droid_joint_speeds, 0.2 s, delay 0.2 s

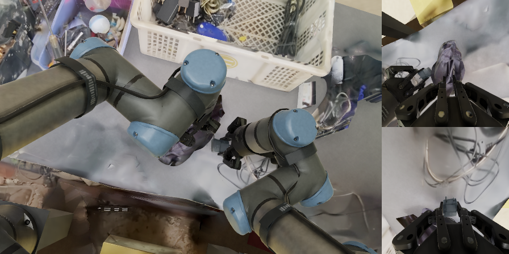R joints -50 -96 -143 -23 100 127, 346 -149 17, -1 21 -98, -100 -5 0, 37. L joints -117 -101 -118 -50 84 -188, 368 -40 87, -2 -10 -99, 35 93 -10, 18. Camera 150 40 849, 26 -10 -96, 22 -96 16

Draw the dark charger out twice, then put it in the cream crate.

[0.00, 0.00, 0.00, 0.00, 0.00, 0.00, 1.00, 0.00, 0.00, 0.00, 0.00, 0.00, 0.00, 1.00]
